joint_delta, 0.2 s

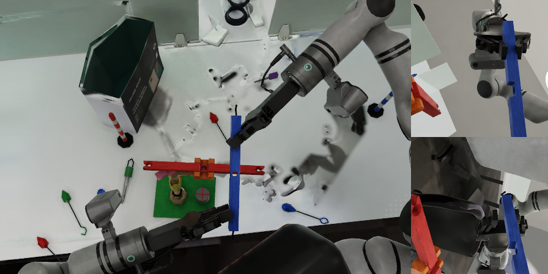R joints 30 80 -76 -71 129 105 -184, 279 -119 418, -13 96 -24, -38 18 91, 14. L joints -20 -107 101 81 52 86 204, 197 -37 364, -26 -96 10, -38 20 90, 28. Camera 124 49 1017, 30 -20 -93, -57 -82 0

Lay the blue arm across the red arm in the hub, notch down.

R500500500500500500500486 L516528487519485495450501
